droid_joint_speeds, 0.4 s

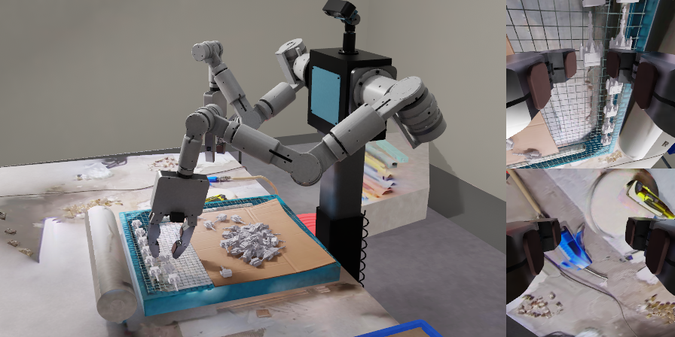R joints 154 -108 -63 -99 121 -142 -11, 364 -435 163, 2 0 -100, 65 76 2, 101. L joints -143 -97 127 -64 -26 94 -127, 712 185 79, 21 -18 -96, 97 -4 22, 50. Camera 983 1742 928, -32 -88 -34, -94 34 0

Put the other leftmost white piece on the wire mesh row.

[0.00, 0.00, 0.00, 0.00, 0.00, 0.00, 0.00, 0.00, -0.12, 0.00, -0.01, -0.04, -0.05, 0.17, -0.03, 0.52]
